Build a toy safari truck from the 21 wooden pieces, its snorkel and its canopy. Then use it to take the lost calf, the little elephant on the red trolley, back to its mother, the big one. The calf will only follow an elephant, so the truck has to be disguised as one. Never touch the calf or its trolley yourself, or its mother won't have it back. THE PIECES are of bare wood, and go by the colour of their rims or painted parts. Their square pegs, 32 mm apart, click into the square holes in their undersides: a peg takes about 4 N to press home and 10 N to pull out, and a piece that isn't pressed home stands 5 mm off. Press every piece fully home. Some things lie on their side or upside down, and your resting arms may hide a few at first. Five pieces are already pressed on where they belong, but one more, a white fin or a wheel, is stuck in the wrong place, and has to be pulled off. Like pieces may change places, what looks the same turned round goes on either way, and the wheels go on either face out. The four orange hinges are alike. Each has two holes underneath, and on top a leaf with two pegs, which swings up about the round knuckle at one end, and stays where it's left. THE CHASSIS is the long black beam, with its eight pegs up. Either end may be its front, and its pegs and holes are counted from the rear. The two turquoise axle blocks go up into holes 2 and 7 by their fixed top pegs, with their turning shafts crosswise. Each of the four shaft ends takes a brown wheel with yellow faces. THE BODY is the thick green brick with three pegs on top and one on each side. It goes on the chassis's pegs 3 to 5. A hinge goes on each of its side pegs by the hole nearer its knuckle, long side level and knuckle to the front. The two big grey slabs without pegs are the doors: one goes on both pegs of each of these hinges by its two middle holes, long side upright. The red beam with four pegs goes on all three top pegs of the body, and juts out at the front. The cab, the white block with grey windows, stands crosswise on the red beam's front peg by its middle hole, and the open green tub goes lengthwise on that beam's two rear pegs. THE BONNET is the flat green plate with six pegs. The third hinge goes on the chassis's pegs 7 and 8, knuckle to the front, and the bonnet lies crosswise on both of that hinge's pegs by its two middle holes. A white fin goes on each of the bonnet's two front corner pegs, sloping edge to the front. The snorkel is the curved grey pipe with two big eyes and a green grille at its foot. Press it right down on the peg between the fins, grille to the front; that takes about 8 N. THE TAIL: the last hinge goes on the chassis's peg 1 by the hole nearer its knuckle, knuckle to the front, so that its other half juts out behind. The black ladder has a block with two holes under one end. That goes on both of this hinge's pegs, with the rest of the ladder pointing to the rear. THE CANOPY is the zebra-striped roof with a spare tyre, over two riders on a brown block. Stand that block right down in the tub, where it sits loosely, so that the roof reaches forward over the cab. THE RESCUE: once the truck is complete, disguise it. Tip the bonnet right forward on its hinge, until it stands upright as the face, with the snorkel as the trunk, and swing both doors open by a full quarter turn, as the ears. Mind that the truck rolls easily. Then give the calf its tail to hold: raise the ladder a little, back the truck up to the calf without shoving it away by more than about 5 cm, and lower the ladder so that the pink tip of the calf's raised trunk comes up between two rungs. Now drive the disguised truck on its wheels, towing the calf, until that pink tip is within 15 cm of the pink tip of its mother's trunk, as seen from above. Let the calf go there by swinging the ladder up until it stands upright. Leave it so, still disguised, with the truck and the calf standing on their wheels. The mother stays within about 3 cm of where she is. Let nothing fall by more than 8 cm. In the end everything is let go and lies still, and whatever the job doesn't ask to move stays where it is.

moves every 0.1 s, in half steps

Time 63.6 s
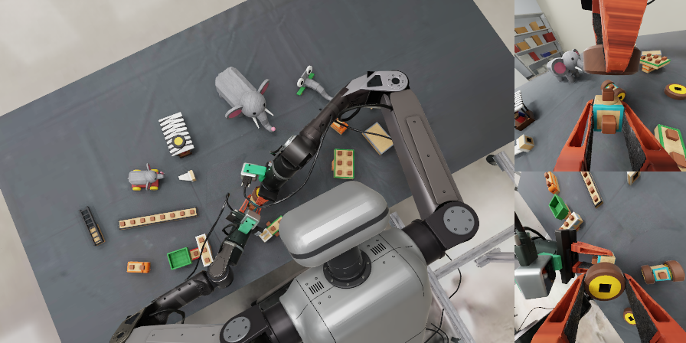C578 R503778292460587471523540589051 L499791291539528588586521455031

hold
hold
hold
hold
hold
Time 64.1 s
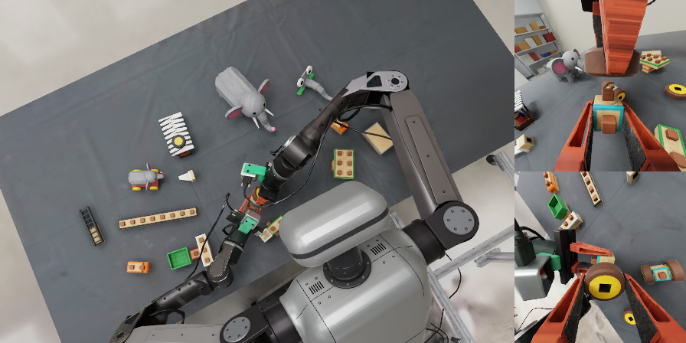C578 R503778292460587471523540589051 L499791291539528588586521455031

hold
R500502500
R499504502
R499506502498500499490
R499508502
R497506501
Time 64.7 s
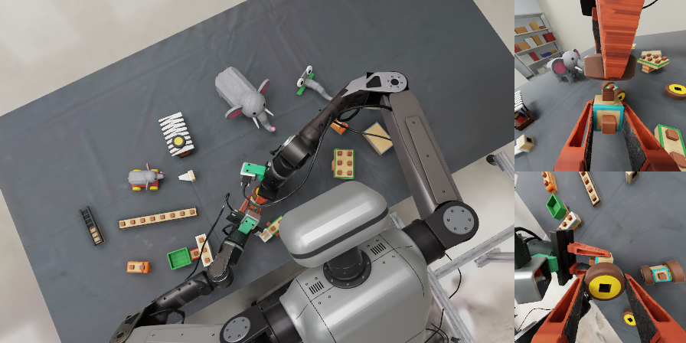C578 R503779293461587471523540589051 L499791291539528588586521455031

R498506499
R500504500
R500504500
R497504501
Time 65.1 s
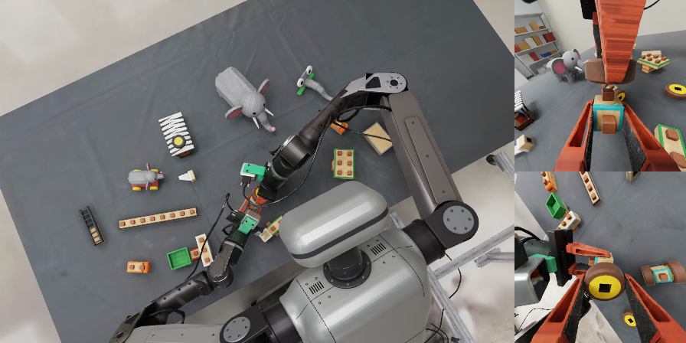C578 R503780292461587471523540589051 L499791291539528588586521455031

R497506501
R498506499
R499506497
R498506499
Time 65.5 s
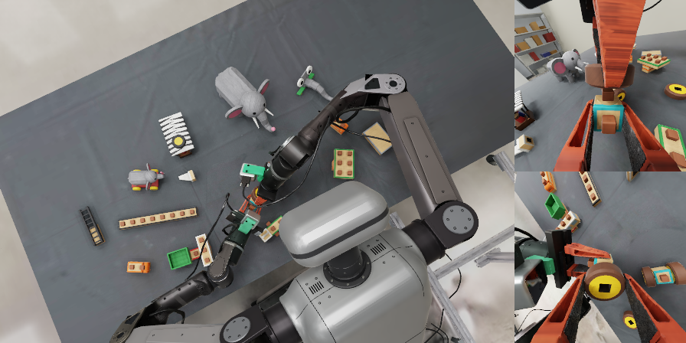C578 R502781292461587471523540588051 L499791291539528588586521455031

R498504499
R498504499
hold
hold
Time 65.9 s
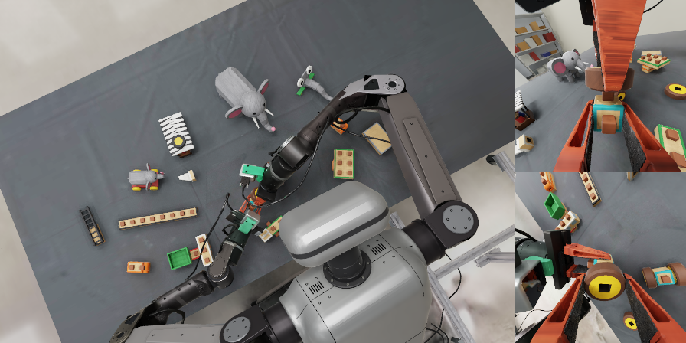C578 R502782292461587471524540588051 L499791291539528588586521455031

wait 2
R498502499498500499490
hold
R499502497
R500502496
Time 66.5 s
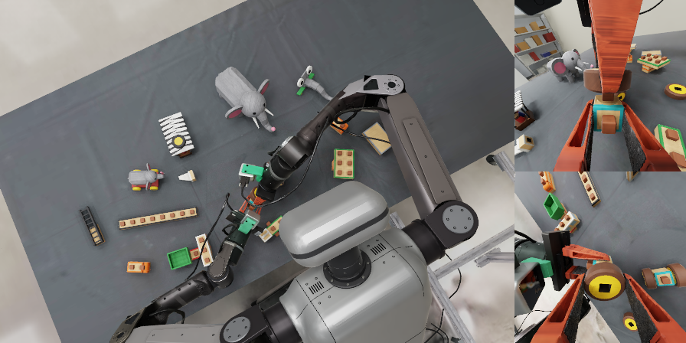C578 R502782292461587471524540588051 L499791291539528588586521455031

R498504495
R497504496
R497504496
R497504496
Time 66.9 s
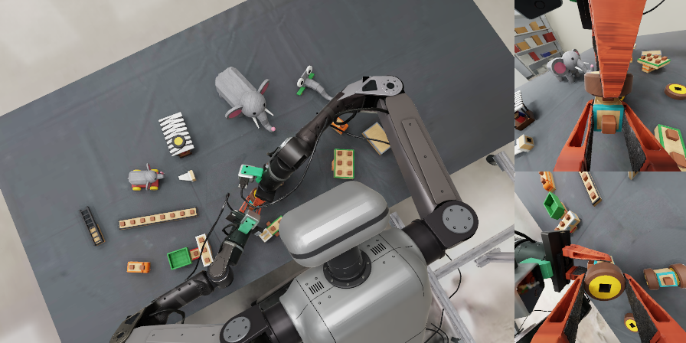C578 R501783292461587470524541588051 L499791291539528588586521455031

R499504497
hold
hold
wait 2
R496506498499500502490
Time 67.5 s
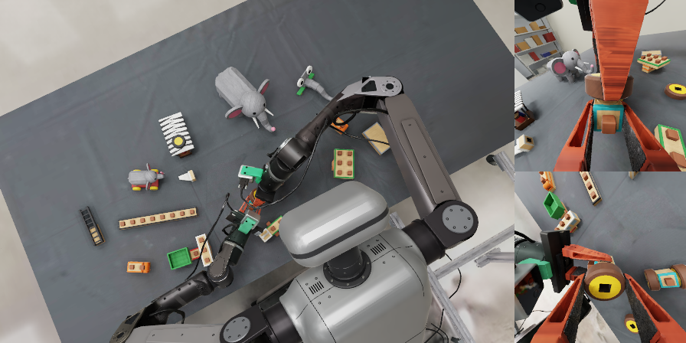C578 R501783291461587470523541588051 L499791291539528588586521455031

R495510497
R488518496495498502490
R484522496495498502490
R489520494 L503496499
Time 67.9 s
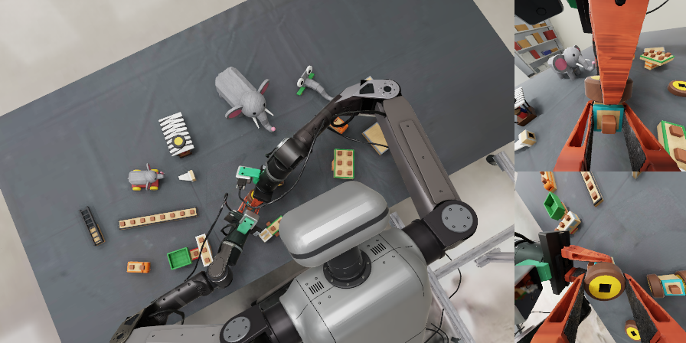C578 R499786291460586468522543588051 L498793291537530588587522456031

R490520493496498500490 L509492500
R488520493495496502490 L511488501
R485522494493498501490 L512486502
R488522493494498499490 L515484501505504498490
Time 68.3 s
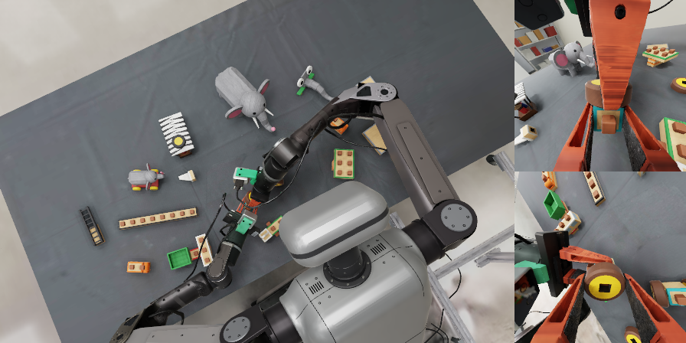C578 R497789291461585465519545587051 L496795291535532588588521457031

R489518494 L520480501505506498490
R494514494 L523476503508508498490
R497508496 L525472504508508498490
R505496498500502500490 L527470505511508497490
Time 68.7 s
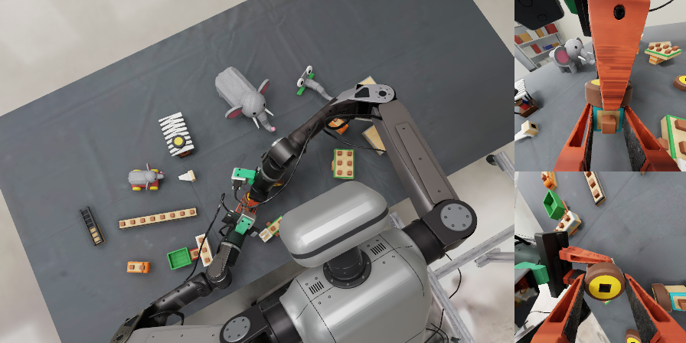C578 R496790290461585464519546587051 L495796290534533588588521458031

R513488498503504499490 L527470505511508497490
R518480501505506498490 L527470505508508498490
R518476505507504499490 L523474503506508497490
R517474507507504499490 L516480504505506498490
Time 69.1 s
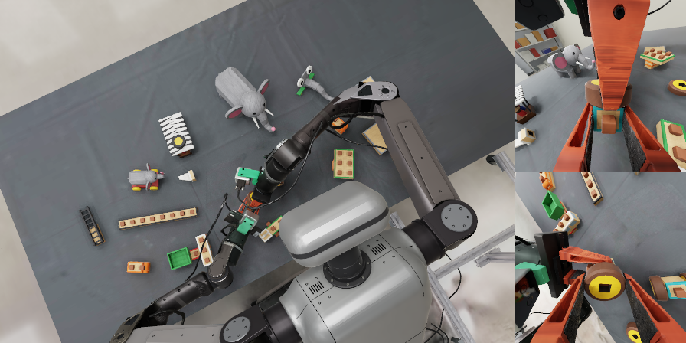C578 R499788290461586467523543587051 L498793291537531588587521456031

R511482506 L510488503
R505490503 L503492504
R502494501 L501496503
R502494501
R502494501
R500496500
R500496500
R500496500
R502496501
R502496501
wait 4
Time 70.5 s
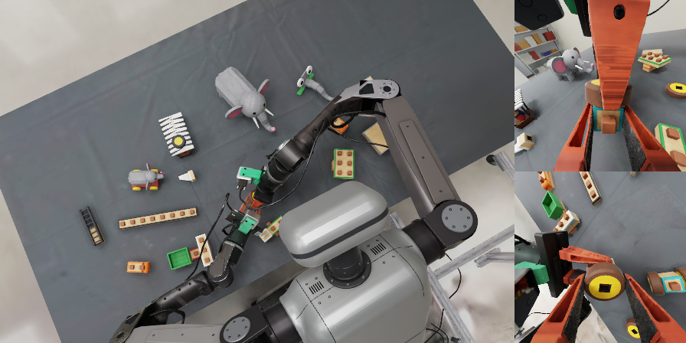C578 R500786291461587470524542588051 L499791291539529588587521455031

hold
hold
R500498500500500500516
R500500500500500500516
R500500500500500500512
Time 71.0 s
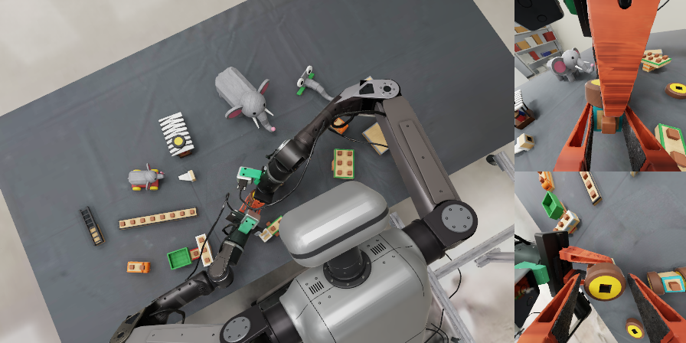C578 R500786291461587470524542588065 L499791291539529588587522455031

hold
hold
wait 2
R504490505
R510478507
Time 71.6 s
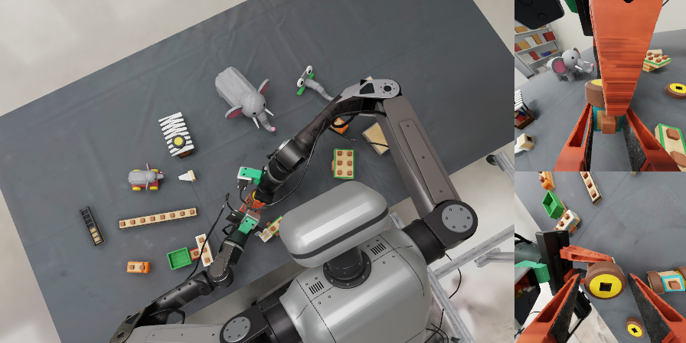C578 R501785291461587469524542588066 L499791291539529588587522455031

R509474512
R511472513507496504500
R514474512511490506500
R516474513512488507500
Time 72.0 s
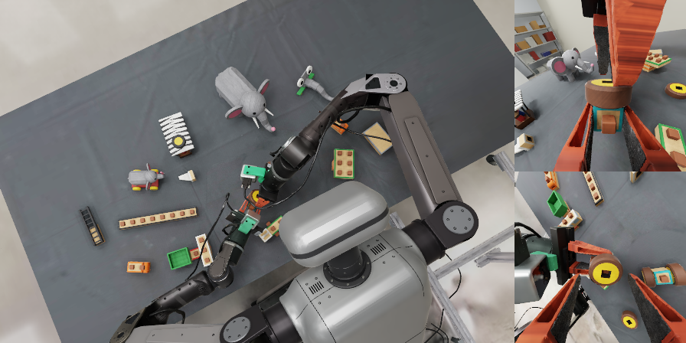C578 R503780292460587470520540590066 L499791291539529588587522455031

R519480515514486508506
R527486512516484509506
R528492511516484509500
R531496510515484506500
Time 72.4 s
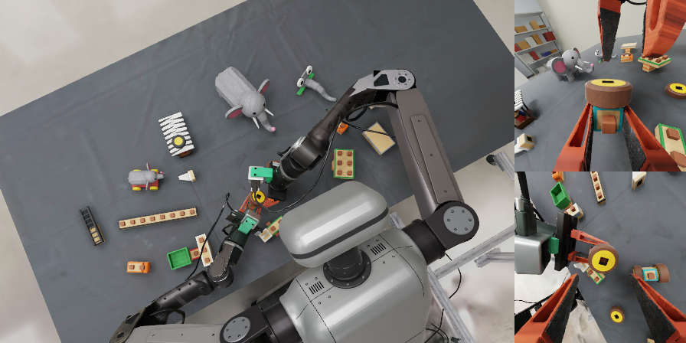C578 R508778293459587474507531595071 L499791291539529588587522455031

R530500507513486505500
R530502507512486507500
R532502508511486506500
R521504507506492501500
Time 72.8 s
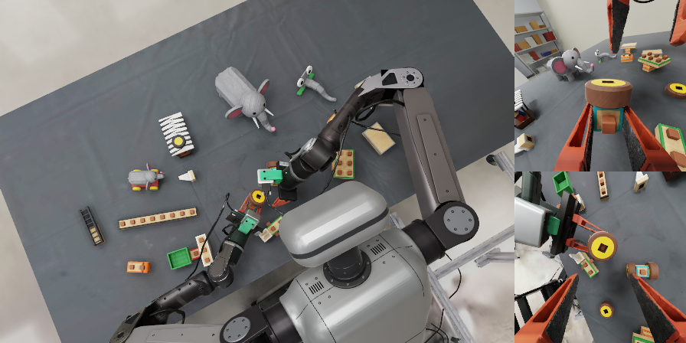C578 R514777294458588477496523597071 L499791291539529588587522455031

R522506505506494501500
R526508503508492502500
R531510501508490502500
R531512501506490501500
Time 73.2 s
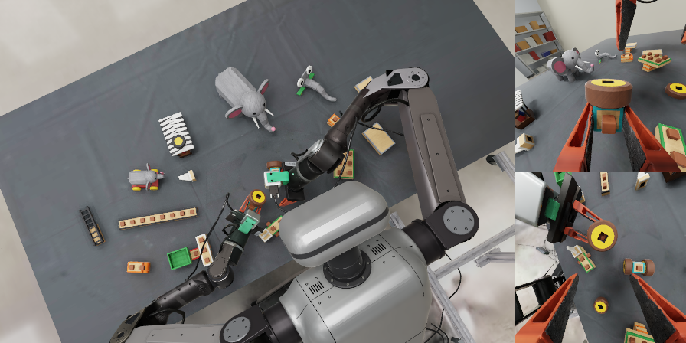C578 R518778294457588479489518598071 L499791291539529588587522455031

R533512502505490503500
R529510502505492503500
R529512502504494500500
R530514500504492500500
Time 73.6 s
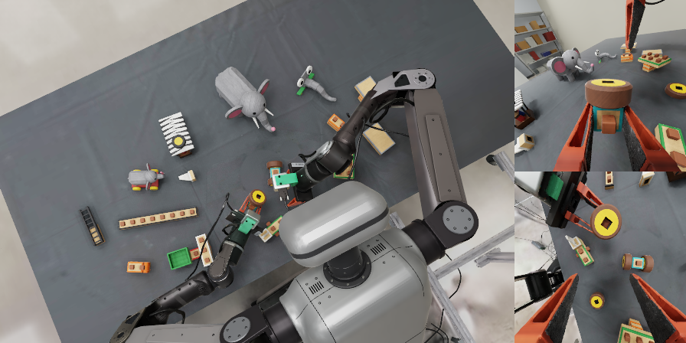C578 R523779295457588480484514598071 L499791291539529588587522455031

R531516501504492500500
R533516502504492500500
R532516499504492500500
R532514499504494500500
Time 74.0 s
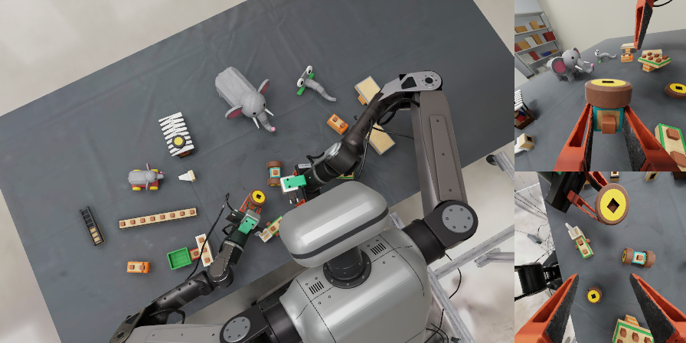C578 R529781294457588481477510597071 L499791291539529588587522455031

R532516499504494500500
R522512501
R523514499503496499500
R525514500504494497500
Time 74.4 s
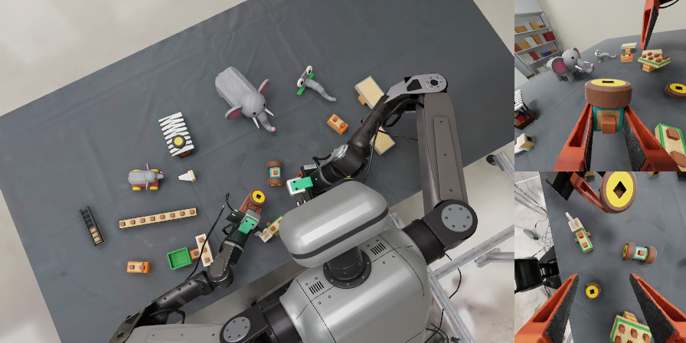C578 R533783294458589482473507596071 L499791291539529588587522455031

R530518498504494497500
R530518498503494499500
R533518497503494499500
R533518497504496497500
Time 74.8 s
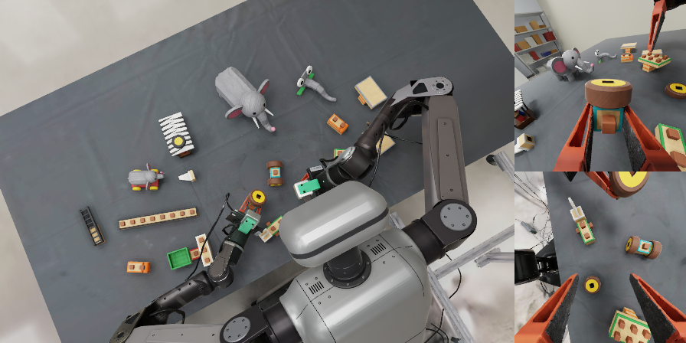C578 R538786294459589482469505595071 L499791291539529588587522455031

R532518499504496497500
R522514496
R523516499501498498500
R524518497502494496500
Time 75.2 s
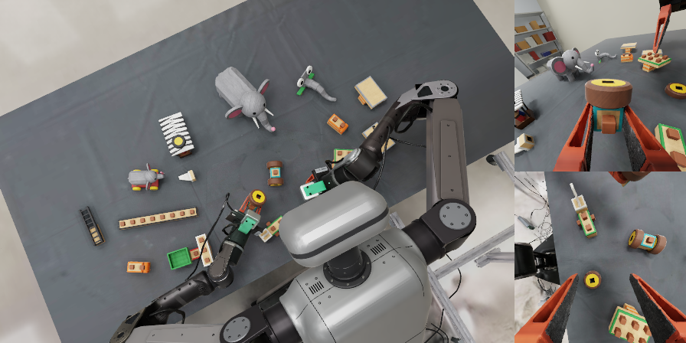C578 R542788294459590483466502594071 L499791291539529588587522455031

R531522496502494496500
R530522495502496496500
R531522496502496496500
R530522495502494496500
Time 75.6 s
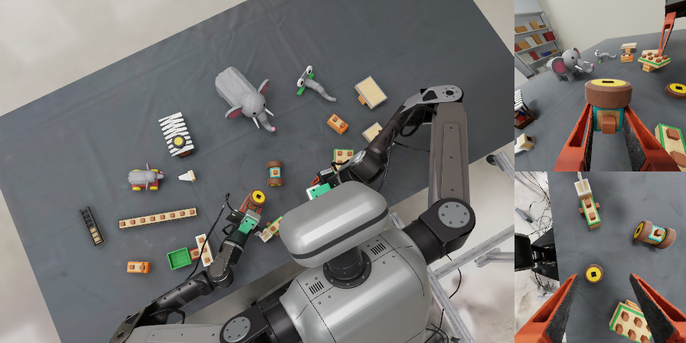C578 R548792294462591483462501592071 L499791291539529588587522455031

R524518497
R524520497500496496500
R525522495502494496500
R525524495503494495500
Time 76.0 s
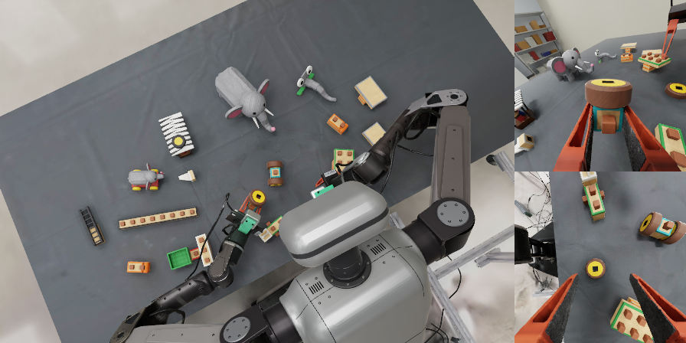C578 R552795293464592484458500591071 L499791291539529588587522455031

R526524494501494494500
R522522493502494496500
R520520497
R516520495499494497500
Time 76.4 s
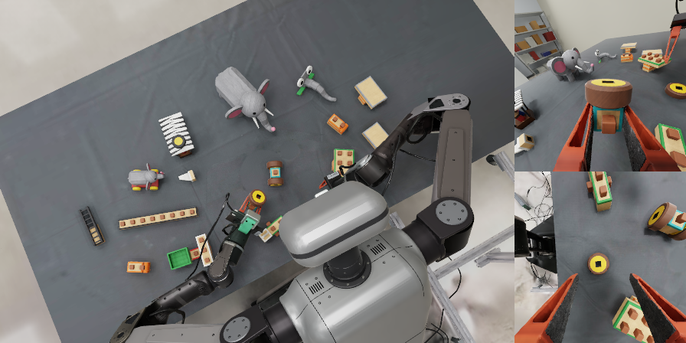C578 R555798293466593484455499589071 L499791291539529588587522455031

R512520495500494496500
R507520495500496496500
R505520496501494498500
R505518496
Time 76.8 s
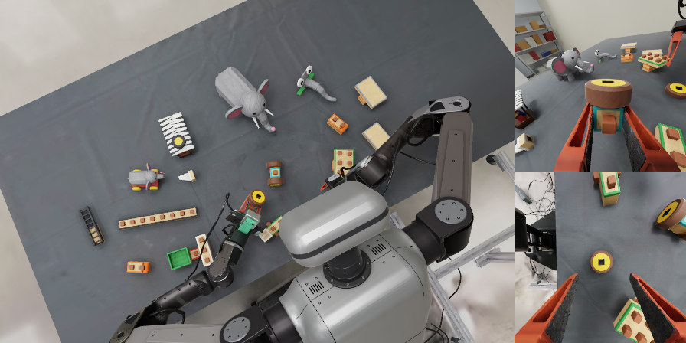C578 R556801292467593483451499587071 L499791291539529588587522455031

R506516497501496498500
R506516497
R505514498501496498500
R504512497
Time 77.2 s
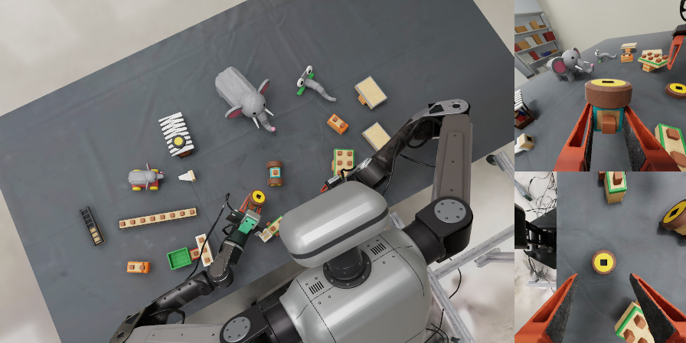C578 R557803291468593482448498586071 L499791291539529588587522455031

R502512501
R500512500
R498512499
R498510499
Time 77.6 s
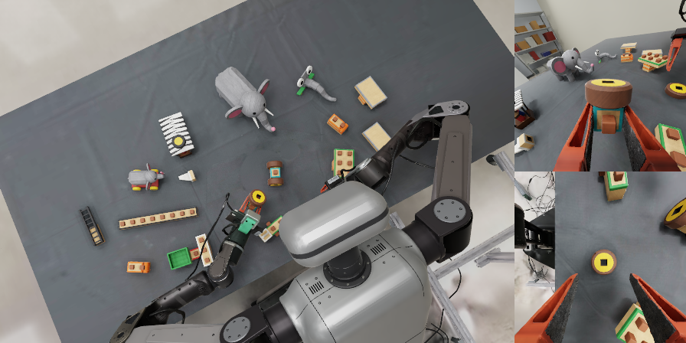C578 R557804291468593483449498586071 L499791291539529588587522455031

R498510499
R498510499
R499510497
R499510497
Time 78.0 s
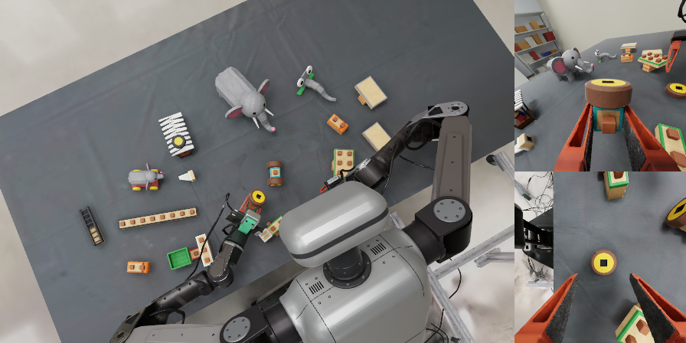C578 R557805291468593483449498586071 L499791291539529588587522455031

R496510498
R496510498
R498508499
R499508497
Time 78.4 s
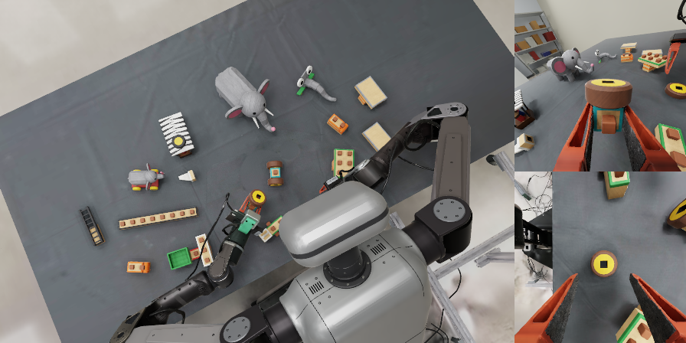C578 R557806291468593483449498586071 L499791291539529588587522455031

R498510499
R498510499
R498508499
R499504497
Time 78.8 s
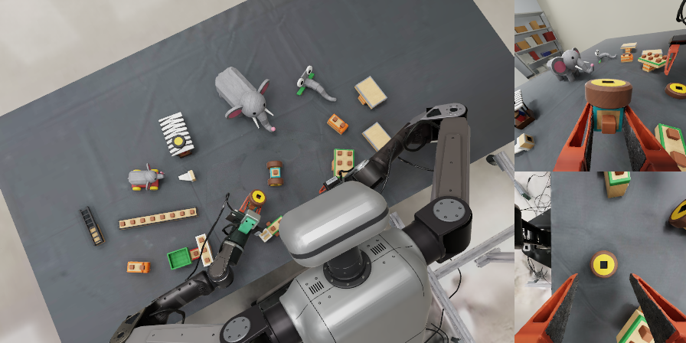C578 R556807291468593483449498586071 L499791291539529588587522455031

R499504497
R499504497
R499504497
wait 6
R498512499499498497500 L500500500502502508490
R495524497 L500500500506504514490
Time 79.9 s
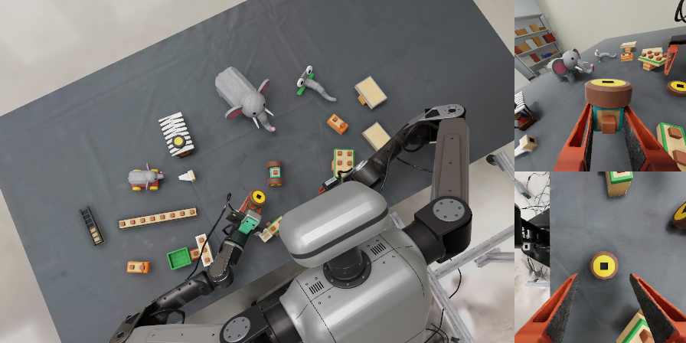C578 R556809291469594483448499585071 L499791291539529588585526454031

R494530494 L502498501507506517490
R498520492 L502498501505504512490
R496520491 L504494502507506513490
R493524492 L506492501508508518490
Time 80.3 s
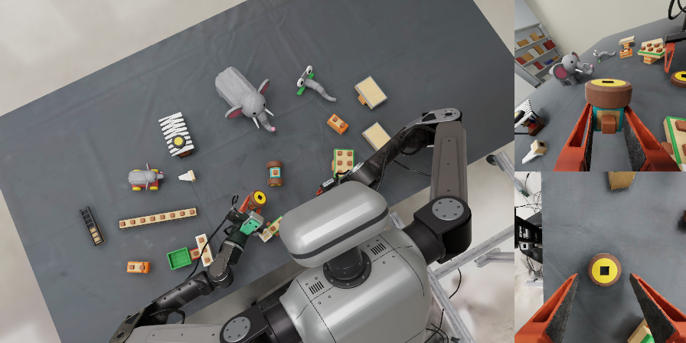C578 R555813290470594483448499585071 L499791291539529587580537452031

R494530490 L507492504510508519490
R495520488 L508492502507506513490
R494518490 L509490505508508518490
R490520493 L511488506514512525490
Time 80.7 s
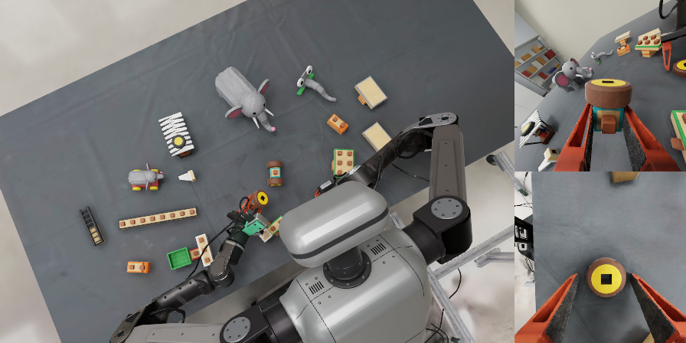C578 R554818290470594483448499585071 L500790292539530587570552451031

R495514493497500501468 L514486508518516530490
R499506493496500500468 L517486507518516530490
R499488497497500501480 L515486506516514525490
R500476500500500500489 L516486504514512521490
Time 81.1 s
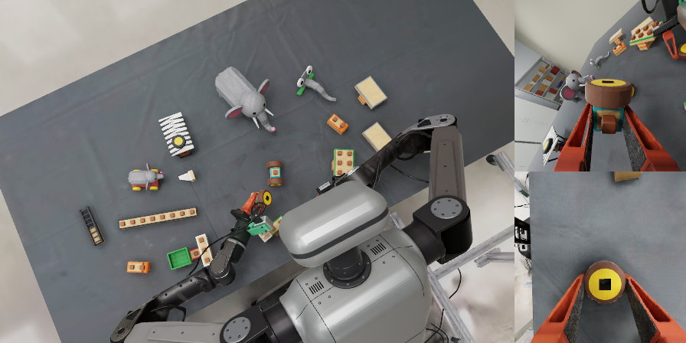C578 R554819289470594482448500585051 L502789293542528586554568451031

R500470500500500500489 L513488505512512520490
R496464503501496503489 L512488504510508515490
R496464503501494503490 L512488504509508512490
R495462504502494501490 L512490502508508511490
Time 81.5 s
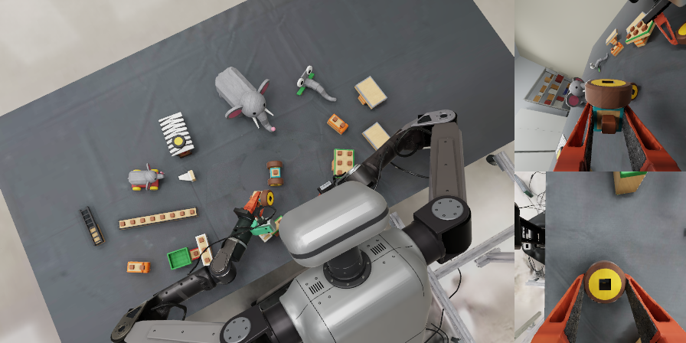C578 R554813288471594481446501584051 L503787293543528586541579454031

R497462505504494502490 L510490503509508509490
R495462504503492504490 L510490503509506509490
R496474503 L506494501505504507490
R495474504504492502490 L507492504505504507490
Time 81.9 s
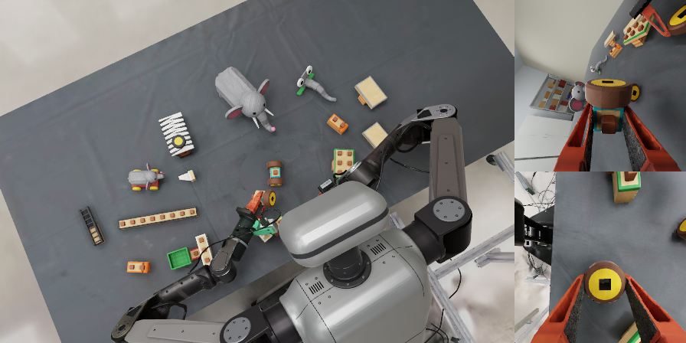C578 R554808289471594481443500582051 L505787293545527585534583456031

R495468502504488502490 L507490504509506509490
R492462502504484502490 L509490505509506512490
R491462504505482503490 L510492503509506512490
R490464506505484503490 L510490503508506511490
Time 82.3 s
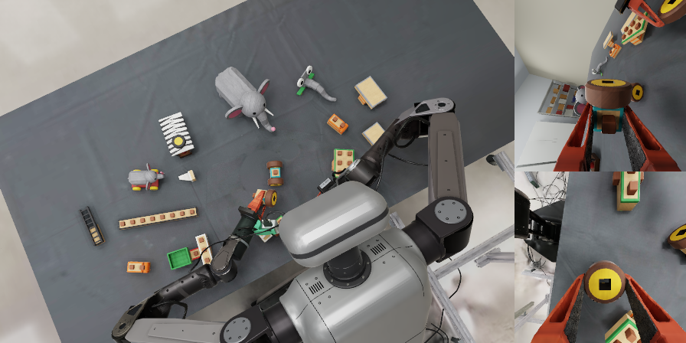C578 R553803289473594479435498576051 L506786294546526585525588460031

R491464504506482501490 L510490503509508512490
R490464506506480501490 L511488506511508513490
R488462505506480501490 L512490504510508515490
R488462505506480501490 L511490506510508515490
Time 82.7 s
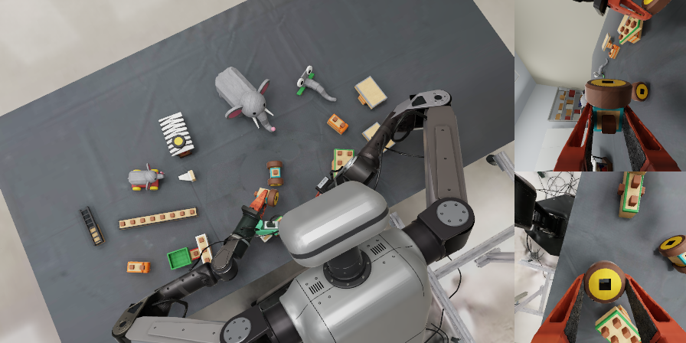C578 R552798289476595479427497569051 L507784295547525584515592464031

R488462505506478501490 L511490506511508513490
R487464507507478499490 L512488504513510514490
R486464506507478499490 L512490504514510517490
R486470506507482499490 L509492505510506515490
